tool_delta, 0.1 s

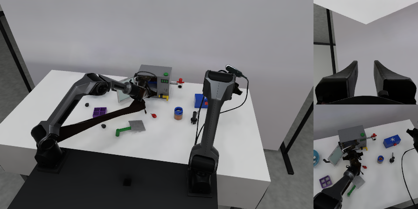R 396 692 961, 60 45 66, -68 -14 72, 24. L -60 819 1063, 13 61 78, -99 0 16, 10. Camera 888, 0 65 76, 100 0 0

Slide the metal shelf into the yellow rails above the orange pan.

R500500500500500500501 L486500515501499501490
